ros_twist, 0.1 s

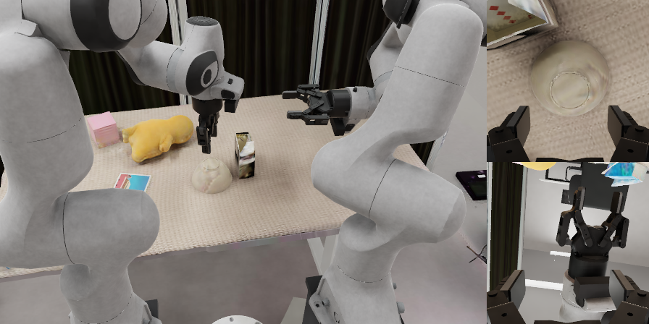R 462 -214 205, 7 100 4, -99 7 -14, 68. L 428 3 139, 1 0 -100, -94 35 -1, 62. Camera -478 72 870, 74 -13 -66, -17 -99 0

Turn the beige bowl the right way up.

right_twist: {linear: {x: 0.000, y: 0.000, z: 0.000}, angular: {x: 0.00, y: 0.00, z: 0.00}}
right_gripper: {position: 0.068}
left_twist: {linear: {x: 0.001, y: -0.004, z: -0.004}, angular: {x: 0.00, y: 0.00, z: 0.00}}
left_gripper: {position: 0.062}
